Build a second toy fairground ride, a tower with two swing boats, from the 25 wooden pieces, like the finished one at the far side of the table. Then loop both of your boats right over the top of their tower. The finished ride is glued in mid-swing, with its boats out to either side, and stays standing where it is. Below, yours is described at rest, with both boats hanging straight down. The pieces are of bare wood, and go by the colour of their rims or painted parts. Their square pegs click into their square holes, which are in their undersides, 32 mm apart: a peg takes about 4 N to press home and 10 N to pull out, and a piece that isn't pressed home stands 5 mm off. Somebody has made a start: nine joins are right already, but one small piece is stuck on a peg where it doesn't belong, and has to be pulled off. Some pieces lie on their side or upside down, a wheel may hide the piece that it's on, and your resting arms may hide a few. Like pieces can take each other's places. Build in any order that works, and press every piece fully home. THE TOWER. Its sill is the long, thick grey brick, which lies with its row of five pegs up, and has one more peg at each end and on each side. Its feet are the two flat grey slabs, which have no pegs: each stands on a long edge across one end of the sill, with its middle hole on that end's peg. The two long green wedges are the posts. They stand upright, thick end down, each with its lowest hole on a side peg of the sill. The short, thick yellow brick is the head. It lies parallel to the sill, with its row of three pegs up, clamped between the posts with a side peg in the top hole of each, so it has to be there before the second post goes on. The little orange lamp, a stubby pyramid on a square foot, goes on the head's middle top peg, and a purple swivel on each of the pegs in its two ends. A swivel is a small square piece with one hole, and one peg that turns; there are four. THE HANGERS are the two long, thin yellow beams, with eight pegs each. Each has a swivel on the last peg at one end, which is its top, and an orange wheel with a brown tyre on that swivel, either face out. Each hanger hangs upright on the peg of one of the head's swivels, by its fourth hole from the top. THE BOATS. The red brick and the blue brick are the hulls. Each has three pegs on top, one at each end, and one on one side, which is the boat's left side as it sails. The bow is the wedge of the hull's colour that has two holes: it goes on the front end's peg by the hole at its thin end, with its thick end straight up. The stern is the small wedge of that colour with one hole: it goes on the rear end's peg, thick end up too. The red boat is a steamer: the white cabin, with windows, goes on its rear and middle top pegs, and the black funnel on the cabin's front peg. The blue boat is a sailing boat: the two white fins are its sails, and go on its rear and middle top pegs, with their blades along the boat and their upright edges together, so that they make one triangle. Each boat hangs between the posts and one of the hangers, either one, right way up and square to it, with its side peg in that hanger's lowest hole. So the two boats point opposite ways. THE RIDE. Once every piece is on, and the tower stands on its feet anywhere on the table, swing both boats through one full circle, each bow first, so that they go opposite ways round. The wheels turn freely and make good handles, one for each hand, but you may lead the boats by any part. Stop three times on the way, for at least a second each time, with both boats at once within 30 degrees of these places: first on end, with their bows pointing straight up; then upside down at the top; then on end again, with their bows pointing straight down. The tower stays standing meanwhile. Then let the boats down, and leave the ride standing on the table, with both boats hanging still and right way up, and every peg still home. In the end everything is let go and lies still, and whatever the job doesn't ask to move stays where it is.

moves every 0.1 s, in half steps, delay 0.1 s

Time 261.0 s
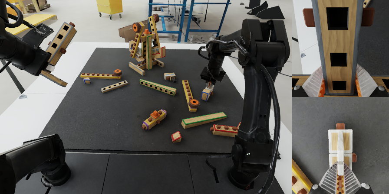C539 R586622423517597518582496443005 L424558361500570572588534466032

R497512503
R497512501
R497510501
R497510501
R497510503
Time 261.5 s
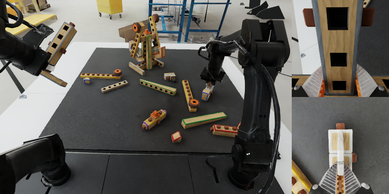C539 R586622423517597518582496443005 L424558361500570572588534466032

R497510503
R497510503
R497510503
R497510503
R497508501
R499506502
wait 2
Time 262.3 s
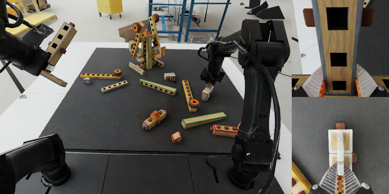C539 R586623423517597519582497443005 L424558361500570572588534466032

hold
R498504499
hold
R499504497
R499504497
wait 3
R501502498500500500540 L514518520489506496490
R500502500500500500540 L527536542479510492490
R501502498500500500539 L531544553474512490490
R501500498500500500513 L535550554473508492490
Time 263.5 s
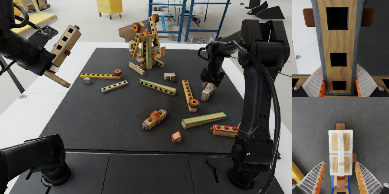C539 R586623423517597520582497443046 L426562364506575566587529460031

R501500498498500499507 L536544552479506494490
L542540553481506495490
L543544549480506497490
L547548546478506500490
L550548543480506501490
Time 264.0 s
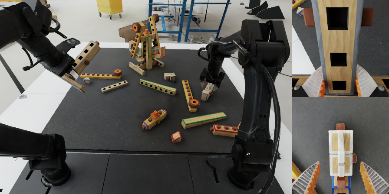C539 R586623423517597520582497443056 L435575373516587547584513447031

L535528533489502502490
R497484497 L534530528488502504490
R495468496 L540534524487504506490
R494452493 L555548525481508505490
R494452493 L539536521485504505490
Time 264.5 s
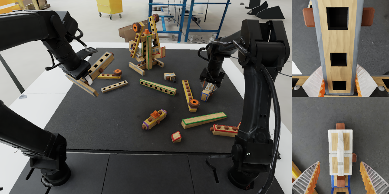C539 R586623423517597519582497443056 L445584378518593533580506440031

R492430488504498501500 L538536517487504506490
R488406482506496500500 L542538514488504508490
R486380482510496502500 L556552511483508511490
R487390489513496501500 L541540509486504509490
R487390484515494501500 L537542504488504510490
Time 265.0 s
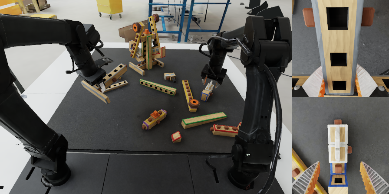C539 R585615421517597519582497443056 L455595379518597519575499434031

R486396475513492501500 L540542501487504512490
R484390468513490501500 L553556497483508515490
R485408473511490500500 L538546495487506512490
R485410466511490500500 L533548491488504515490
R485412462511488500500 L531550486488504515490
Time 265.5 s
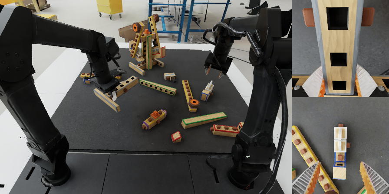C539 R584600419516595527583501445056 L464605378514599509572496430031

R484408457511488500500 L538564480485506518490
R485418460511490500500 L529554481485506516490
R487446467506492500500 L514548486491502513490
R489472474502494501500 L504544489493500512490
R489486479 L501546487493500512490
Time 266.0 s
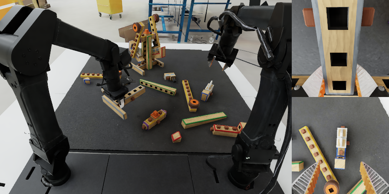C539 R583588416516593534585505448056 L471614377510600503569495428031

R490486481 L498548482493502512490
R491484484 L494546476491502513490
R491484484 L490542475491502513490
R491484484 L490540475491502513490
R491484484 L489538474491502513490
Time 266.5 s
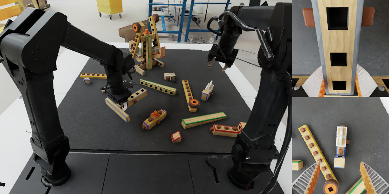C539 R583588415515593533586504449056 L473619378509600503569496427031

R491484484 L487538472491502513490
R491484484 L487538472491502513490
R492482486 L485532473491500513490
R495484490 L485526473491500512490
R498490495 L484522475491500512490
